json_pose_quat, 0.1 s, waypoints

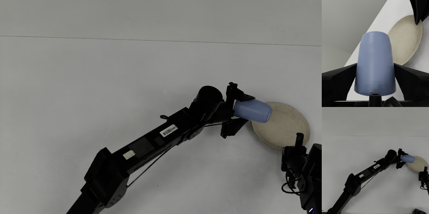R 328 -376 30, 74 0 -67, 67 -1 74, 5. L 422 -254 117, 33 -90 -28, -55 5 -83, 67. Camera -34 6 883, 51 1 -86, 3 -100 1
{"right": {"position": [0.328, -0.376, 0.030], "rotation": [0.285, 0.651, 0.643, 0.287], "gripper": 0.005}, "left": {"position": [0.422, -0.254, 0.117], "rotation": [0.054, 0.337, -0.724, 0.599], "gripper": 0.067}}

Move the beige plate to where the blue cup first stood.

{"right": {"position": [0.322, -0.378, 0.018], "rotation": [0.276, 0.659, 0.644, 0.275], "gripper": 0.000}, "left": {"position": [0.424, -0.258, 0.112], "rotation": [0.059, 0.347, -0.718, 0.601], "gripper": 0.027}}
